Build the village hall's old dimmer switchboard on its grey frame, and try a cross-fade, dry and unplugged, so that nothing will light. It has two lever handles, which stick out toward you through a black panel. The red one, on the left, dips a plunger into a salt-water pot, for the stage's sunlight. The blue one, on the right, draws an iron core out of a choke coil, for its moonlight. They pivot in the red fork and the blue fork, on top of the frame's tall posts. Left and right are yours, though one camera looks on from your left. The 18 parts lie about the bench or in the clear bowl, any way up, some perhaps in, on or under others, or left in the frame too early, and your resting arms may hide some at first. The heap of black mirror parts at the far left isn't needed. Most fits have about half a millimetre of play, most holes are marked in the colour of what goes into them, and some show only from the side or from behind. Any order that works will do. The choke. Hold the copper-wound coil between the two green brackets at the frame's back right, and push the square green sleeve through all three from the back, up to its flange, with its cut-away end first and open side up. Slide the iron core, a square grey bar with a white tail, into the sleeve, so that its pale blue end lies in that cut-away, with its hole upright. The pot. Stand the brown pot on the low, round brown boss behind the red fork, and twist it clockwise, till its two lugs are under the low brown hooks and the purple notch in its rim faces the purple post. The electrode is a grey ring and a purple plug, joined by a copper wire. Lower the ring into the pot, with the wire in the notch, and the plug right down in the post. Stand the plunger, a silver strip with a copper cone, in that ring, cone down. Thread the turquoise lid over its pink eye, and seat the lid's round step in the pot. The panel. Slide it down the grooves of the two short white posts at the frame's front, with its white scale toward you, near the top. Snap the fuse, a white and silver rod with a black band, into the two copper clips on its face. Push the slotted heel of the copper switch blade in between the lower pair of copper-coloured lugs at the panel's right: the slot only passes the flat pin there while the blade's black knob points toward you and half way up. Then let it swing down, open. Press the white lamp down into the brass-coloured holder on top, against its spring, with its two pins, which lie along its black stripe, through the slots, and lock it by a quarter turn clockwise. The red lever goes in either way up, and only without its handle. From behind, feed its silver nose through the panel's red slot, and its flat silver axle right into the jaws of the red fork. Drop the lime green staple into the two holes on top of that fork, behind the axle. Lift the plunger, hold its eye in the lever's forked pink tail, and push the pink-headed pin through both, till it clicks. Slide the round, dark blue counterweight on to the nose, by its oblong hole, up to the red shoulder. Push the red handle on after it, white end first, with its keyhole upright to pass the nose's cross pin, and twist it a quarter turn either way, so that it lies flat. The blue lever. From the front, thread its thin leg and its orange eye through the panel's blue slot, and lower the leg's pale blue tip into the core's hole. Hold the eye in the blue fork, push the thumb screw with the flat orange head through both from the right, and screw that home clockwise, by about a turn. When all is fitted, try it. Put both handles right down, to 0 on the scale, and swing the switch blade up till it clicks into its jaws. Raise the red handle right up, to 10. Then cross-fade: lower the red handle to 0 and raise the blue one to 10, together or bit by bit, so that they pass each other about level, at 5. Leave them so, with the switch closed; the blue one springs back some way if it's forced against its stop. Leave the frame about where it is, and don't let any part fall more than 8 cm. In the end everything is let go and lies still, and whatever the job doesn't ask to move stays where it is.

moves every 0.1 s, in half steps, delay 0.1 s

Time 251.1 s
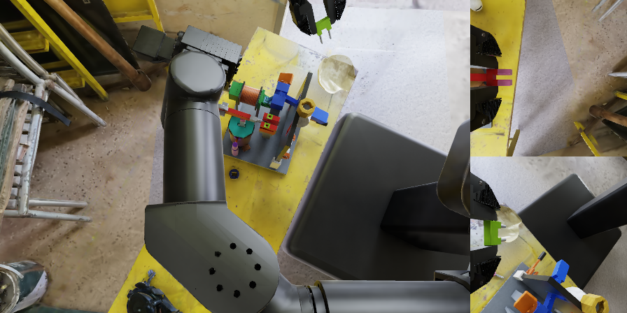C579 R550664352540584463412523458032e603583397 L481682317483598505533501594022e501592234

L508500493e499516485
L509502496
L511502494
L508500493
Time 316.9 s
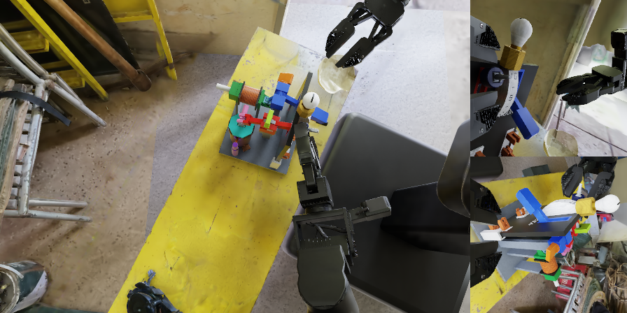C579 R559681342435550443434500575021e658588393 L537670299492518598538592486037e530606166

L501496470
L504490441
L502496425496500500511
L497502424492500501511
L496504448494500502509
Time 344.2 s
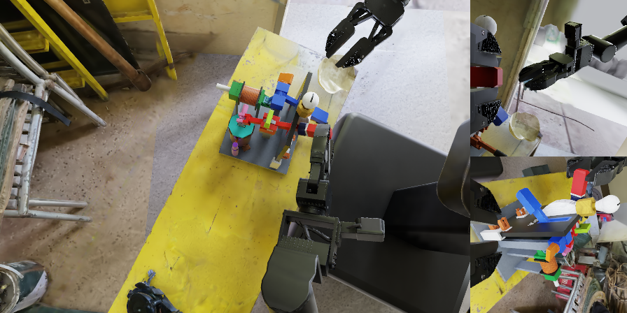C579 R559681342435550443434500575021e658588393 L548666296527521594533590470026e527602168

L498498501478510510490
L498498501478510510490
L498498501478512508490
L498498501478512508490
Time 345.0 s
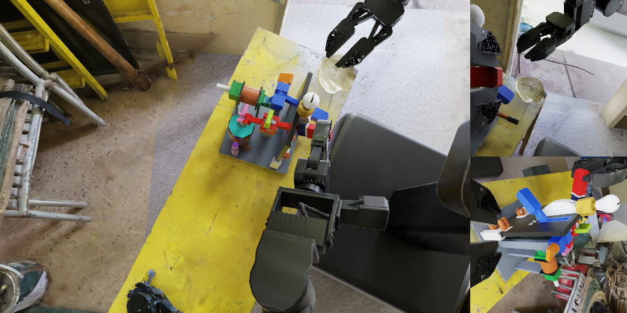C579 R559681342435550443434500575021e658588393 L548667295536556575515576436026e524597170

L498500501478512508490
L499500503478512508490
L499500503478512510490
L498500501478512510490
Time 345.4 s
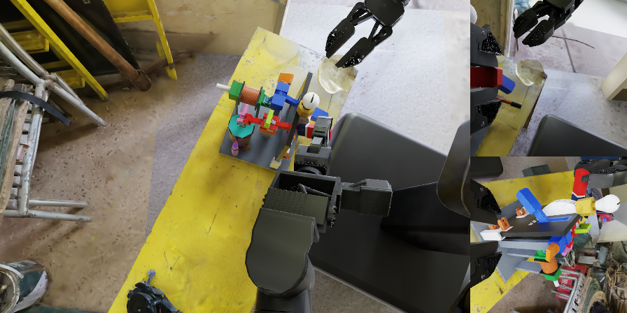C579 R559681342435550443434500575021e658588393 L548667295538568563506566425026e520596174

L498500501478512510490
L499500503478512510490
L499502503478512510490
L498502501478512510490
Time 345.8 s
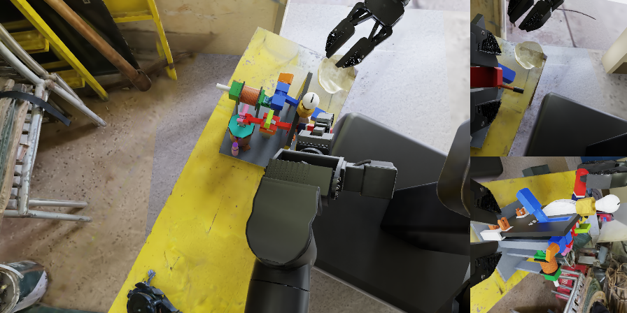C579 R559681342435550443434500575021e658588393 L548667295538579548496553415026e513594182

L498502501478512508490
L498500501478512508490
L498502501478512510490
L498502501476512511490
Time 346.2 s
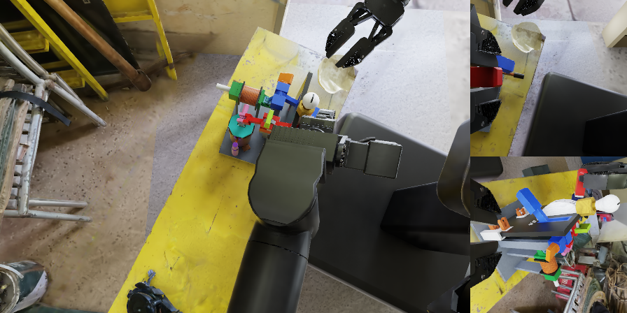C579 R559681342435550443434500575021e658588393 L548667294536589529486536408026e507591195

L498502501476512509490
L498502501478512508490
L498502501478512510490
L498502501478510510490e487474567
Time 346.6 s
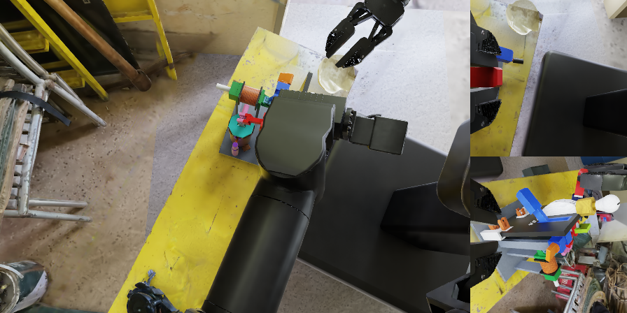C579 R559681342435550443434500575021e658588393 L548667294532594510477519405026e502587207

L498502501479510508490
L498502501481510507490
L498504501484510508490
L498502501486508507490
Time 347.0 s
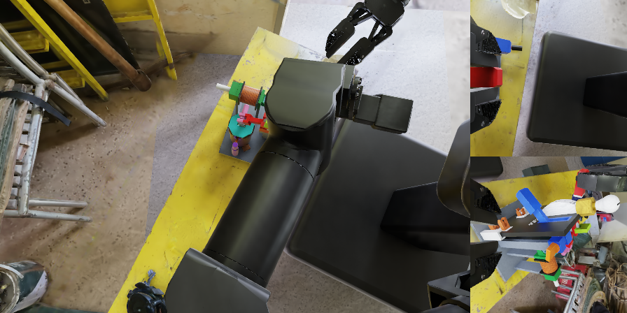C579 R559681342435550443434500575021e658588393 L548667294529596497471506405026e501584217

L498502501485508506490
L498502501491506504490
hold
hold
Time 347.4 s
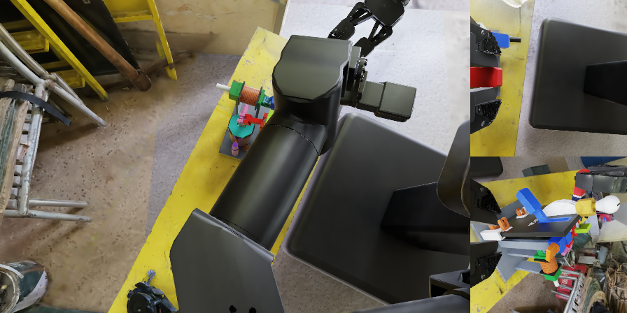C579 R559681342435550443434500575021e658588393 L548667294526596489467498406026e501583224

hold
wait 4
L498502501500500500516
L498502501500500500516
L500500500500498500514
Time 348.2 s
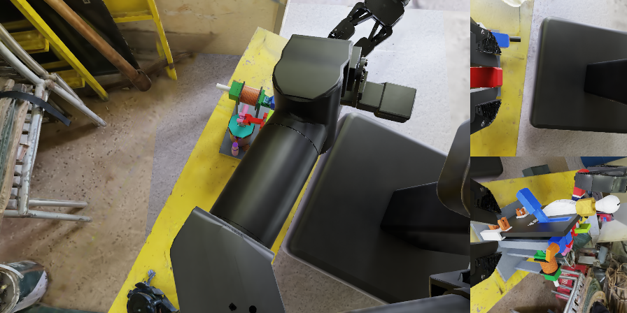C579 R559681342435550443434500575021e658588393 L547667294525596489467497406030e501583225

L509500495499500498507
L507500495
hold
hold
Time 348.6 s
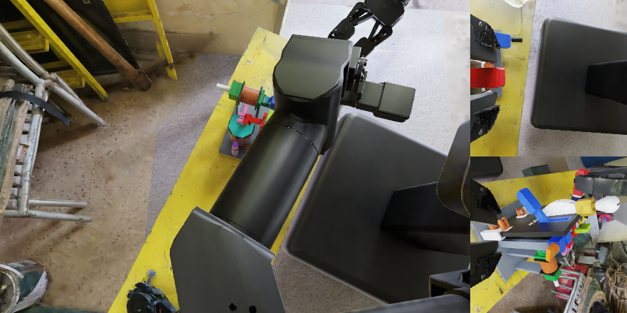C579 R559681342435550443434500575021e658588393 L547667294525596489467497406040e501582224

hold
L494472502504500499500
L487444505506498498500
L482444504519492495495
L487460499530488489495
L491480488533486486495
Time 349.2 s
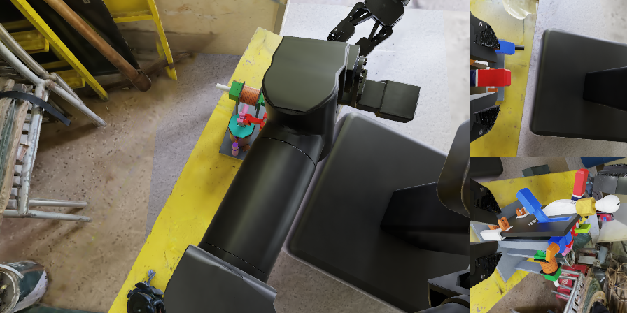C579 R559681342435550443434500575021e658588393 L546659294529596498470507405038e502581216

L494492489534486487500
R505526485500500500479 L497500486534488487500
R509552473500500500479 L499502485533488486500
R512544474499500498485 L500504487520490490500
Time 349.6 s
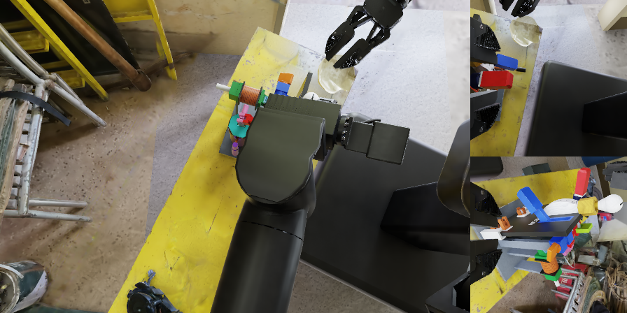C579 R559684340434550443434499575008e657590394 L545657293537589525481533408035e506585195

R511546477 L498506490514492493500
R510556471 L500504496521492492500
R516566462 L497506493522490490500
R515566467 L500508489522492490500
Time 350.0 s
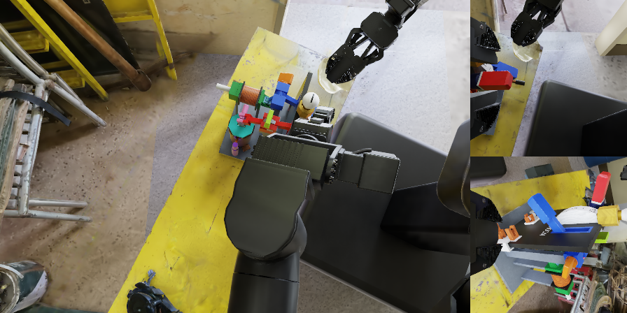C579 R561695333434550443434499575000e653599395 L545657291541581542490550414035e513590182

R515566467 L499508492522490490500
R515564467 L496510491520490490500
R515566467 L496510491520490490500
R515568465 L497512493522490490500
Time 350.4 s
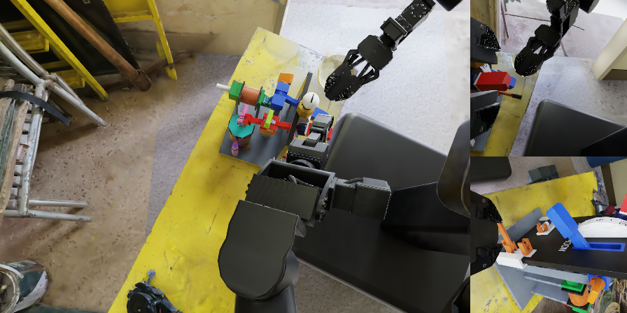C579 R563707327434550443434499575000e648610394 L545658290544570557499563423035e520593173

R515564467 L497512493522490490500
R515558471 L496514491522490490500
R511548477e497542482 L496514491522490490500
R509540479e500536483 L498514490518492491500
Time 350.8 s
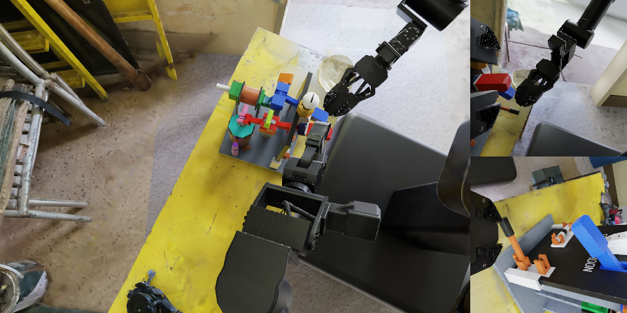C579 R565719321435550443434500575000e645618391 L545660289544555571509576435035e526595168

R505524492 L499510492509496496500
R501510497 L498512494517492494500
L498512494529488487500
L499522485530486484500
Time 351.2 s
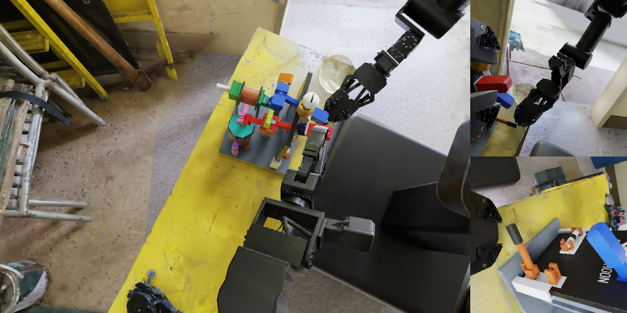C579 R566722320435550443434500575000e645622390 L544660289543544579516583446035e528596166

L499522485530488484500
L500518489516494492500
L504518492512494493500
L501508497521492492500
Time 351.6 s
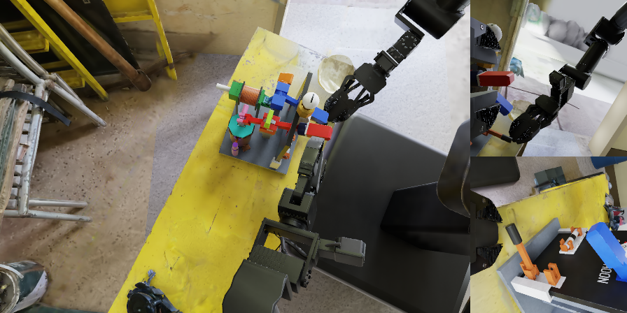C579 R565722320435550443434500575000e645622390 L544663287539524589527589464035e529599166

L502518493518492491500
L502516493518492491500
L500514494520492490500
L502516493520494490500
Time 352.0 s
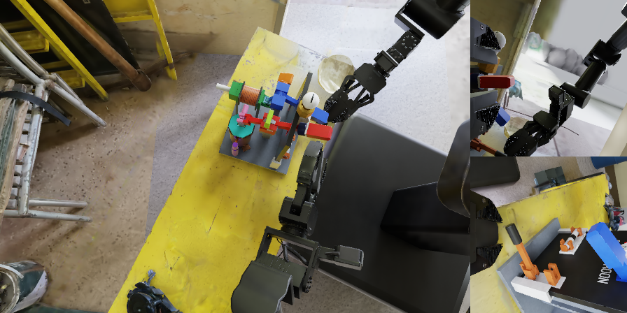C579 R565722320435550443434500575000e645622390 L544663286534508594534592480035e527602167

L503514497511496496500
L504512499
hold
hold
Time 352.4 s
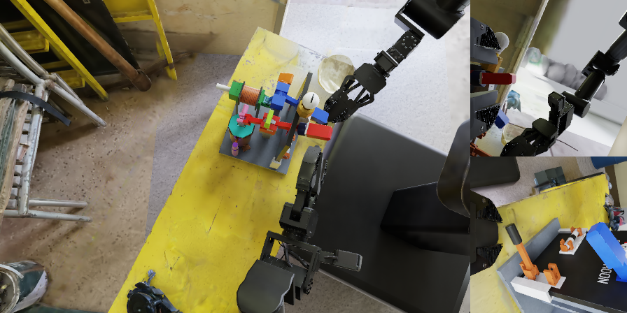C579 R565722320435550443434500575000e645622390 L544665285532500595538592487035e526605170

hold
L508502522
L515502541
L521498550
L521498550
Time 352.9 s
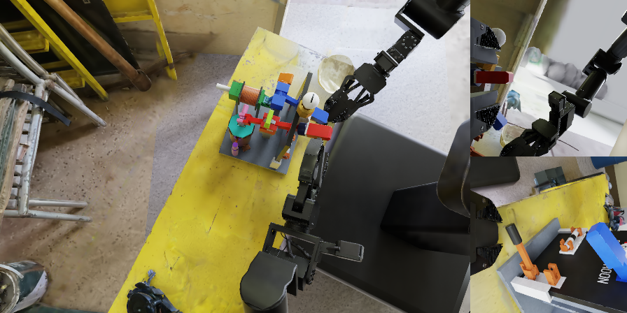C579 R565722320435550443434500575000e645622390 L546666292532501595537592487035e524606172

L512498532502500499466
L504498511502502499466
L498500501500500500474
L498500501500500500484
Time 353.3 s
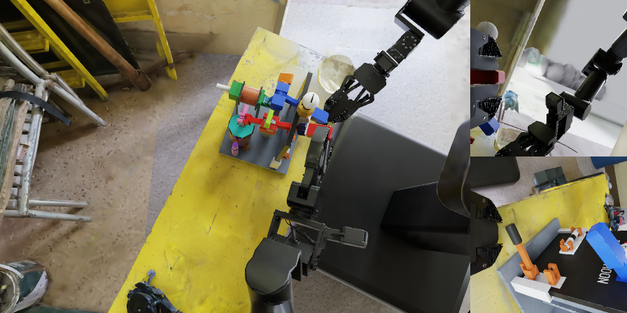C579 R565722320435550443434500575000e645622390 L548666295533500595538592487017e522608175

L498498501500500500484
L498498501500500500484
L502512499505500513490
L507528497508500527490
L509538496510498533490
L507538497512498532490
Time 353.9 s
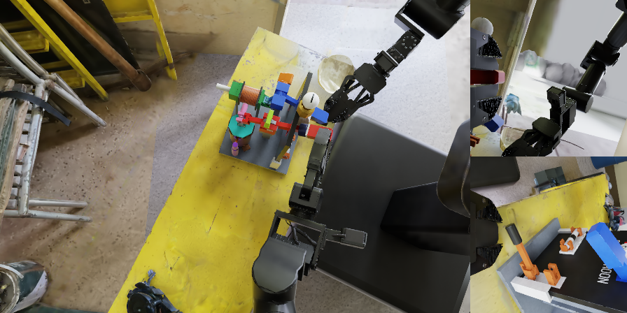C579 R565722320435550443434500575000e645622390 L549670295533500595523597492017e522610175

L504538499509500531490
L502538499509500531490
L500538500510498533490
L498540501510498533490
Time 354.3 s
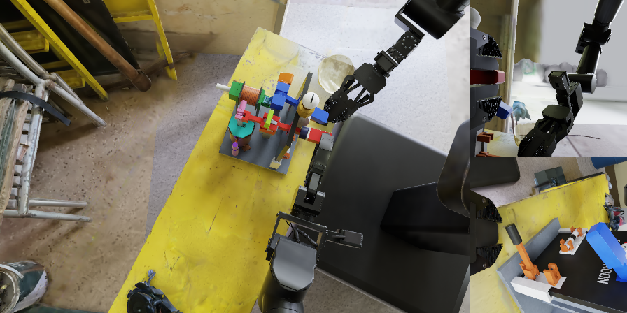C579 R565722320435550443434500575000e645622390 L550677295533500594501600500018e522613177

L494540502512500532490
L493540503512500532490
L494524502505498519490
L493520503504498516490
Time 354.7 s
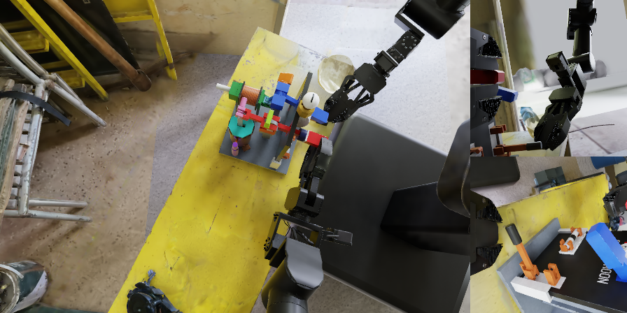C579 R565722320435550443434500575000e645622390 L550683295533500594483598506018e522617179

L493520503507500519490
L491522504508500521490
L493514503504498511490
L494510502504498509490
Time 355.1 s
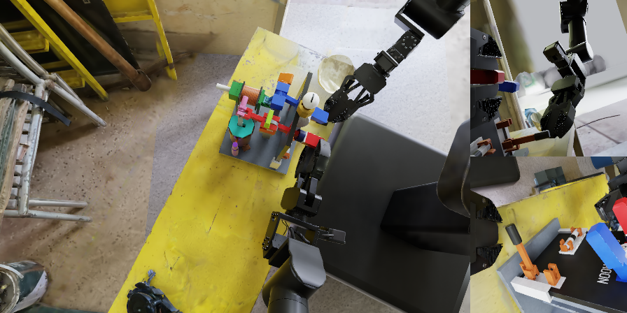C579 R565722320435550443434500575000e645622390 L549687295533500594471595510018e523620181

L493510503504500511490
L493510503504500511490
L493510503504498509490
L493510503504498509490
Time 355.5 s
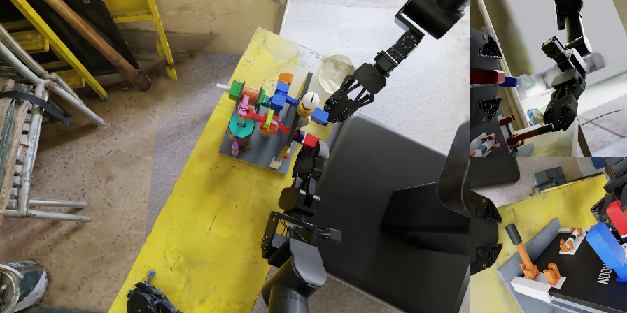C579 R565722320435550443434500575000e645622390 L548689295533500594465593512018e523621182

L493510503504500511490
L494506502504500509490
L496502501
hold
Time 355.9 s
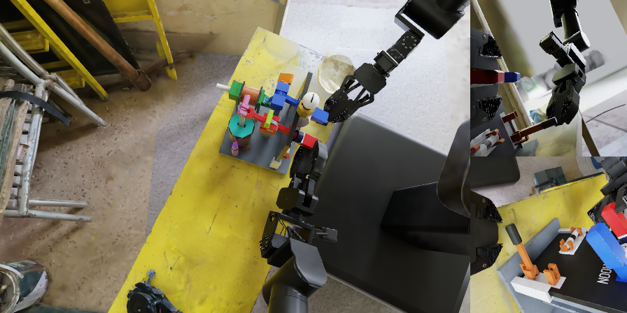C579 R565722320435550443434500575000e645622390 L548691295533500594459590514018e523623183

hold
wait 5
R488510490
R475520478
R476508475503498503500
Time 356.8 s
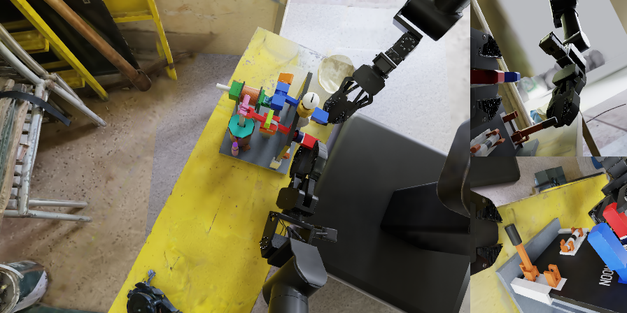C579 R564723318435550443434500575000e644623389 L548691295533500594459590514018e523623183

R484494485509498507500
R495478491517494517500
R504468492524492523500
R507466495526492524500
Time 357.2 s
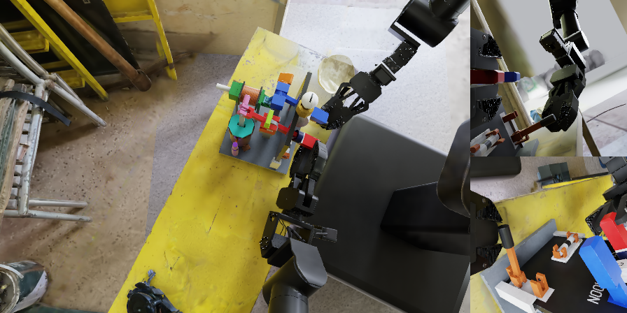C579 R561722315432550446432486572000e643625389 L548691295533500594459590514018e523623183

R506466493524492525500
R502466495524492525500
R501466497524492523500
R493460498524492523500
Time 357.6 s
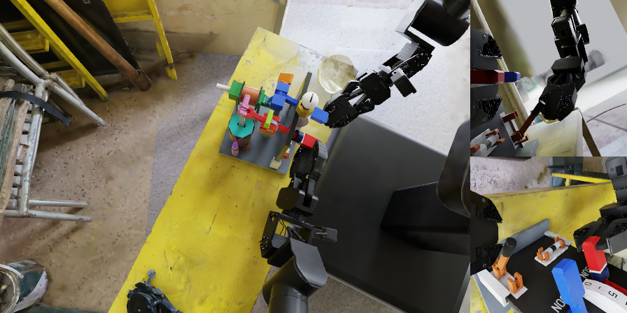C579 R562715315426546451433461563000e645621390 L548691295533500594459590514018e523623183

R487458500526492524500
R478458504526492524500
R472460506524492525500
R467464510524494525500
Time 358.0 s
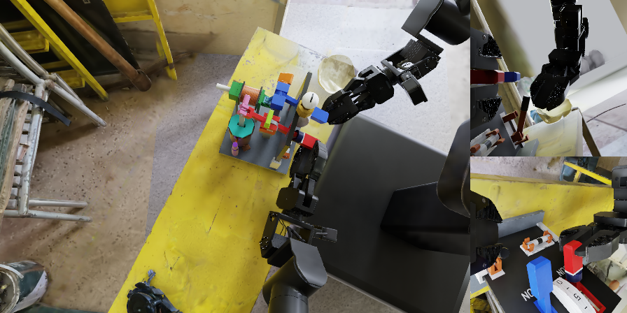C579 R559708316421542455439438550000e646618391 L548691295533500594459590514018e523623183

R464468511527494526500
R466474511523494521500
R471480509514496514500e503504497
R479486506508498510500e505504496
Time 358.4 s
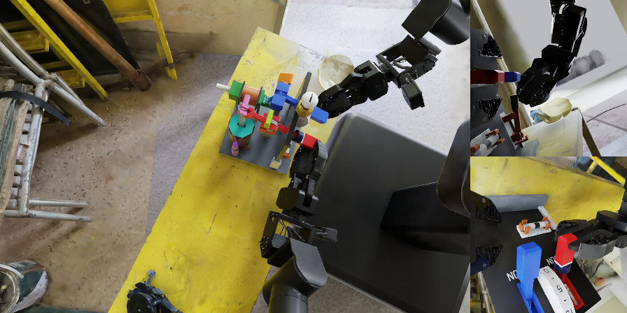C579 R553703318417536458448422535000e646618391 L548691295533500594459590514018e523623183

R482492504504500505500
R484496504
R485494506
R484494508501500502500
